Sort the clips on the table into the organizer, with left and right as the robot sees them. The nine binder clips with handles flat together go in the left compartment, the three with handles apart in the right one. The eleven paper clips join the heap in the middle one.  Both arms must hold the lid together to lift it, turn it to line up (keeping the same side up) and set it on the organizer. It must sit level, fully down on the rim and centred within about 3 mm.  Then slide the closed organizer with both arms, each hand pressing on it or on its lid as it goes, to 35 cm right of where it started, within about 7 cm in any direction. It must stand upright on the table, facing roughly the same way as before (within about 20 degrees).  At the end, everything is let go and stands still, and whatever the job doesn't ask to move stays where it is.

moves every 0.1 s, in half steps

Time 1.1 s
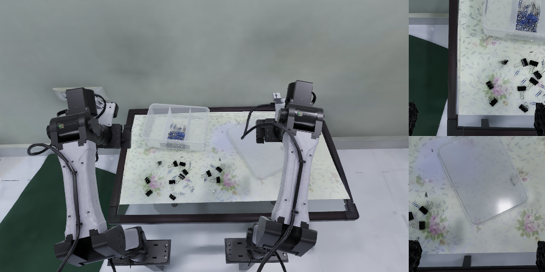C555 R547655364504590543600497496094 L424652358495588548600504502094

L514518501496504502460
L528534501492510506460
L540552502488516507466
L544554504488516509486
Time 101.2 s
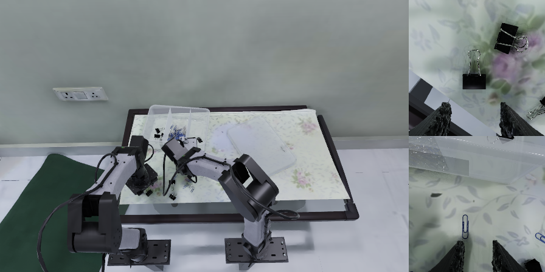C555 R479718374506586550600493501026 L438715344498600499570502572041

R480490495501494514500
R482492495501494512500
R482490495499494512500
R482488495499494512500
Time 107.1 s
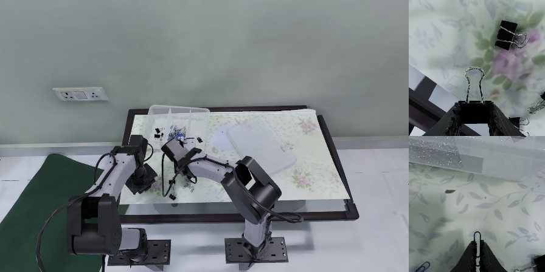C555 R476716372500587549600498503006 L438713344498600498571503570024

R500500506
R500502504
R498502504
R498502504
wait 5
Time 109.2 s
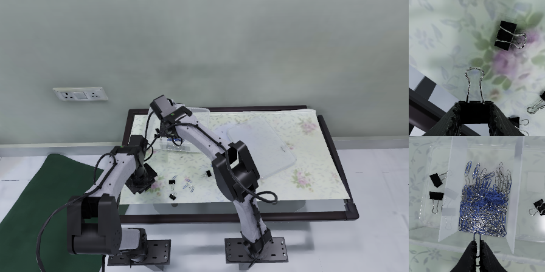C555 R462695396490588547599513497006 L438713344498600499571503570024

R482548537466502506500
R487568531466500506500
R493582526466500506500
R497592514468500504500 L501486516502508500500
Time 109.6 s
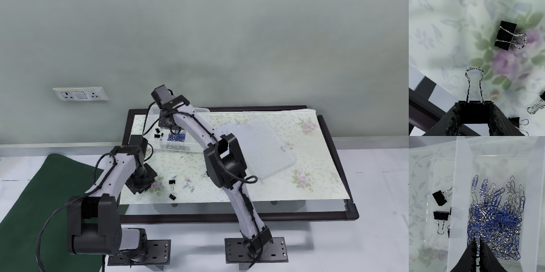C555 R459700408487591539598517492006 L438713344498600499571502570024

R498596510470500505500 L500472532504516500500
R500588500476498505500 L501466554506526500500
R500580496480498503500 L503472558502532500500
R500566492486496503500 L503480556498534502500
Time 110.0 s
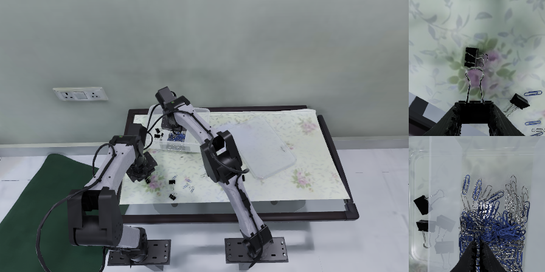C555 R460710412488593534598517490006 L438707355498600507578498562024

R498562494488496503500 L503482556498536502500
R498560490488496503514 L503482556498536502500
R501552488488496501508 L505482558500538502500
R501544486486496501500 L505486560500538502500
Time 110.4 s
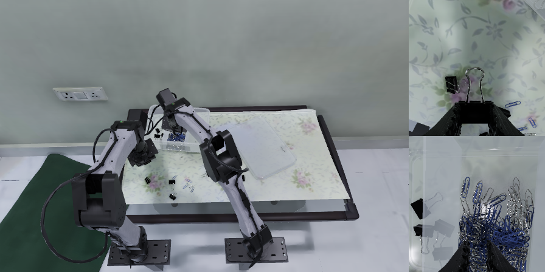C555 R459712412487593534598518490015 L438702368498599511587497548024

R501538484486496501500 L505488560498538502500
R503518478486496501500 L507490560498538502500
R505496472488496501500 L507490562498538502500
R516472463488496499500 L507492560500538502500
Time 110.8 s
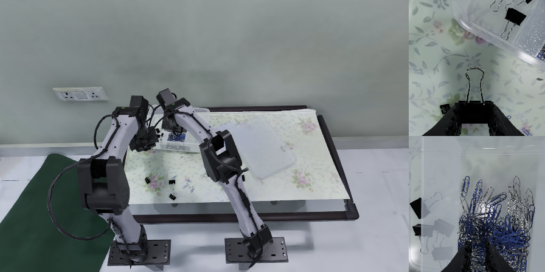C555 R459712412487593533598517490014 L438699381497599516594497533024

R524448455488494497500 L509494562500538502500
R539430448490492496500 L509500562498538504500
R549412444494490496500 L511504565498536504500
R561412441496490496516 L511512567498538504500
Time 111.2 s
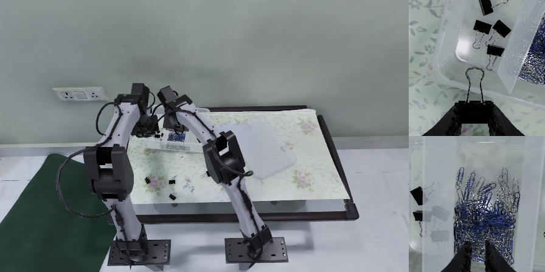C555 R462707409488594531598515491014 L438696392497598520598499519024

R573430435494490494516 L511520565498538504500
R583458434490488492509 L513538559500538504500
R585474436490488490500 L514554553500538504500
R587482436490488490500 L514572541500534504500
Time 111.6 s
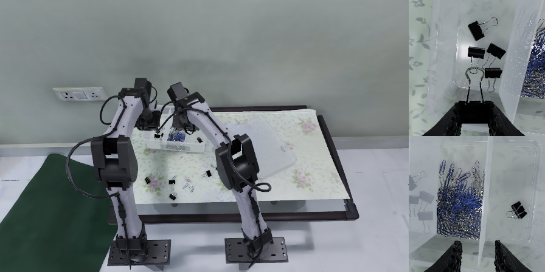C555 R473697403490594532599513493029 L438699402497598521600502503024

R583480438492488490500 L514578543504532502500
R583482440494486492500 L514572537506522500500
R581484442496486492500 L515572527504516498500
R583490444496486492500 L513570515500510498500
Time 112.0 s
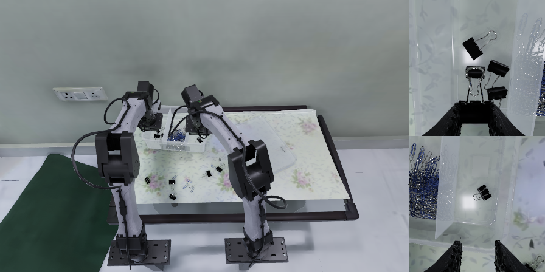C555 R487695395494595530600507496029 L438708407497597523600505492024

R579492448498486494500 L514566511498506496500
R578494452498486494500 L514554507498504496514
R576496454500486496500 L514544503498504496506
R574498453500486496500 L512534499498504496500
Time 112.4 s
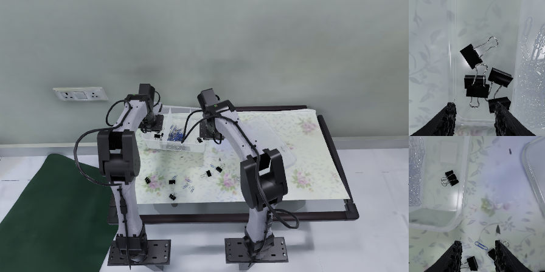C555 R501694389498595530600503498029 L438712409498597525599505491032

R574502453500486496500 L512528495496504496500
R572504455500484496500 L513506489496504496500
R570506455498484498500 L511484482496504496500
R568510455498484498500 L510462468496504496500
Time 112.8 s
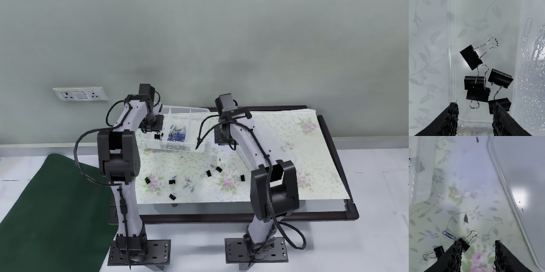C555 R515695384502595530600498500029 L438712409498597524599505491030

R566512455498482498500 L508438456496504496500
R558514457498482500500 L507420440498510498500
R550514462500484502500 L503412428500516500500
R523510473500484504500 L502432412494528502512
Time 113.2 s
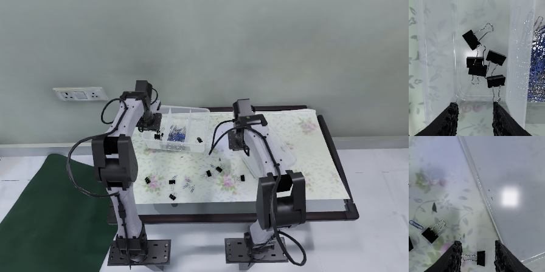C555 R527697379505595530600494502029 L438701403497597526599506487032

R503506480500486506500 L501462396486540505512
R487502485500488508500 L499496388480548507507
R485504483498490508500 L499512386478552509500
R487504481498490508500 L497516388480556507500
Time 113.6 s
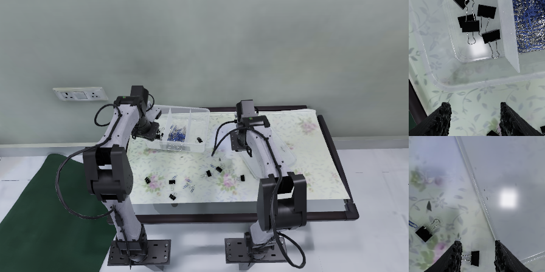C555 R528697379504595530600494504029 L436698389497598519594509467041

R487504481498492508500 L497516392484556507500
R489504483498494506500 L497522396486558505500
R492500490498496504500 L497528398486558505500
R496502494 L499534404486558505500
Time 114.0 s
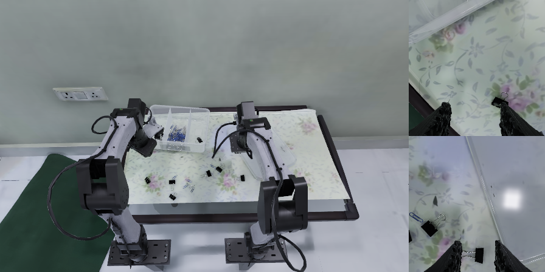C555 R526697378501595530600497507029 L434701376497599513583509446041

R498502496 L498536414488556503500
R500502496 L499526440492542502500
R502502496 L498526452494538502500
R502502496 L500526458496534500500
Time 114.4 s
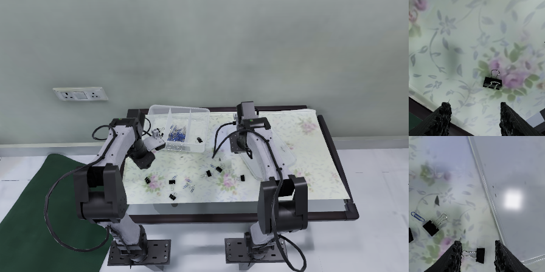C555 R526697378500595530600497508029 L434705366498600507569506428041

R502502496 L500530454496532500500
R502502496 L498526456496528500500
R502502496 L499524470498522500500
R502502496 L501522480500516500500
